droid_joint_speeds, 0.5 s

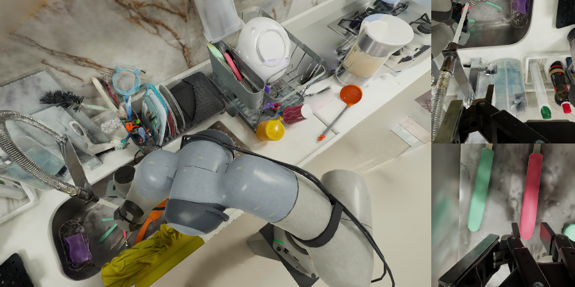R joints 38 62 4 -96 17 169 -80, 501 149 28, 8 21 -97, -97 -20 -12, 31. L joints 5 -63 5 -159 2 125 9, 346 352 594, 48 2 -88, 2 100 3, 88. Camera 131 -47 1014, 36 -26 -90, -58 -81 0

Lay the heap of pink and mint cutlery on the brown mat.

[0.01, -0.01, 0.00, -0.01, 0.00, -0.01, 0.00, 0.65, 0.00, 0.00, 0.00, 0.00, 0.00, 0.00, 0.00, 0.00]
